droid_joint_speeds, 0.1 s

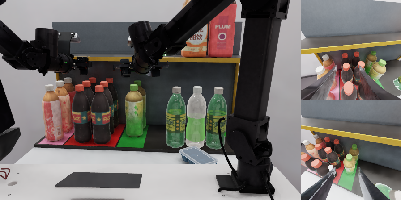R joints 49 88 53 9 29 13, 360 -31 268, 87 27 -41, 29 -96 -1, 54. L joints -22 74 33 32 -9 0, 391 172 285, 95 -23 -20, -23 -97 0, 54. Camera -465 -119 404, 96 5 -27, 5 -100 0

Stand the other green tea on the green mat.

[0.12, -0.34, 0.01, -0.37, 0.10, 0.06, 0.38, 0.00, 0.00, 0.00, 0.00, 0.00, 0.00, 0.37]
